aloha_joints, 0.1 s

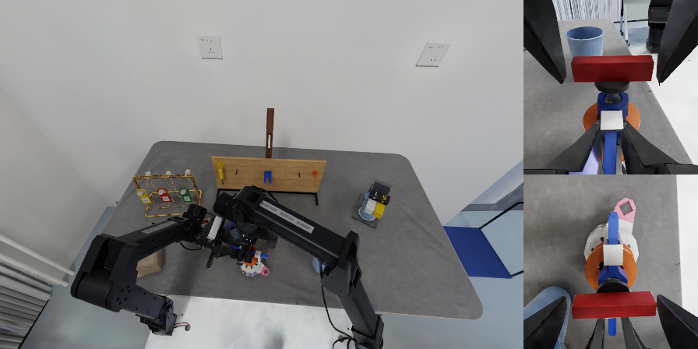R joints 63 122 125 -91 1 163, 200 61 169, 0 1 -100, -98 19 0, 69. L joints -11 85 39 -28 73 76, 204 90 131, -13 -95 -29, -99 13 -1, 16. Camera -101 2 845, 67 4 -75, 7 -100 1
[-0.191, 1.480, 0.682, -0.487, 1.270, 1.326, 0.18, 1.092, 2.125, 2.180, -1.583, 0.020, 2.848, 0.77]

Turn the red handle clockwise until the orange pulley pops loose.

[-0.191, 1.480, 0.682, -0.487, 1.270, 1.326, 0.00, 1.092, 2.119, 2.179, -1.590, 0.019, 2.843, 0.77]
